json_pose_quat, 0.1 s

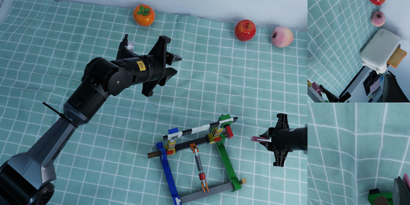R 341 -276 99, 23 31 -92, -97 -1 -24, 14. L 413 19 339, 57 -56 -60, 62 -20 76, 29. Camera -5 3 1022, 41 6 -91, 15 -99 0
{"right": {"position": [0.341, -0.276, 0.099], "rotation": [0.194, -0.709, 0.677, 0.024], "gripper": 0.014}, "left": {"position": [0.413, 0.019, 0.339], "rotation": [0.431, 0.766, 0.464, 0.109], "gripper": 0.029}}

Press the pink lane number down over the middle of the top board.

{"right": {"position": [0.382, -0.253, 0.166], "rotation": [0.268, -0.705, 0.654, -0.064], "gripper": 0.000}, "left": {"position": [0.412, 0.018, 0.343], "rotation": [0.436, 0.766, 0.459, 0.112], "gripper": 0.030}}
